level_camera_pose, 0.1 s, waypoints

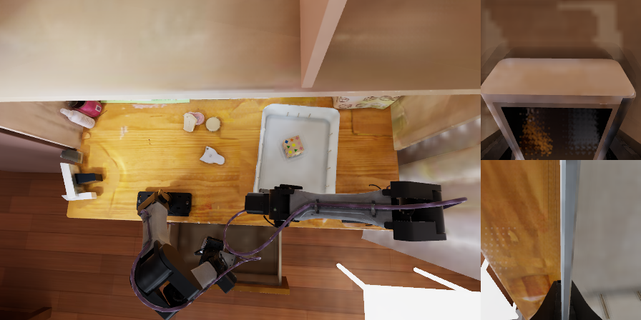R 87 783 6, 21 98 6, 12 -9 99, 2. L -219 991 -180, -21 97 8, -31 1 -95, 57. Camera 1037, -10 98 18, 99 10 0
R522696252521598506512491599002 L445748205479597508469501405057

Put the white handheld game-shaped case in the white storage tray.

R522696252521598506513491599000 L446729204480598507470501405016
